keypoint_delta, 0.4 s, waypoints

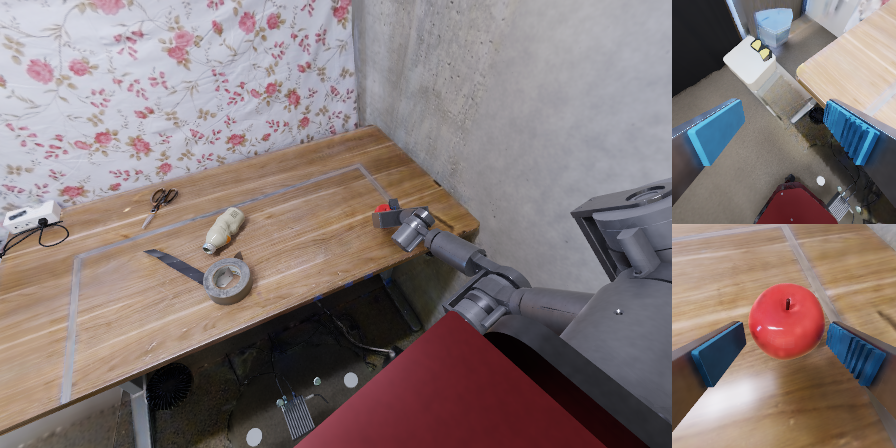R 169 762 724, -13 71 69, 98 0 19, 74. L -664 668 33, -61 78 15, 24 0 97, 73. Base. Head -38 48. Camera 827, 0 74 67, 100 0 0

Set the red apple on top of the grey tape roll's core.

R499507507500499499500499500 L500500500501500504499500496 B500500500
